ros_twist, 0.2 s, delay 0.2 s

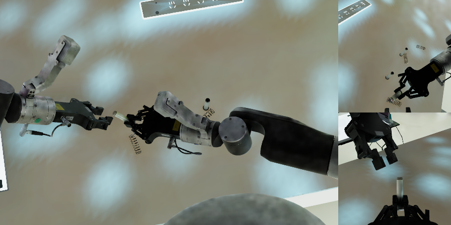R 441 77 111, 42 84 -33, 89 -46 -5, 11. L 446 140 170, 5 -68 -73, -80 -46 38, 32. Camera 114 48 1079, 32 -6 -94, -19 -98 0

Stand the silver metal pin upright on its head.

right_twist: {linear: {x: -0.015, y: -0.005, z: 0.013}, angular: {x: 0.11, y: -0.09, z: 0.08}}
right_gripper: {position: 0.000}
left_twist: {linear: {x: -0.002, y: -0.014, z: 0.000}, angular: {x: -0.04, y: 0.08, z: -0.14}}
left_gripper: {position: 0.031}
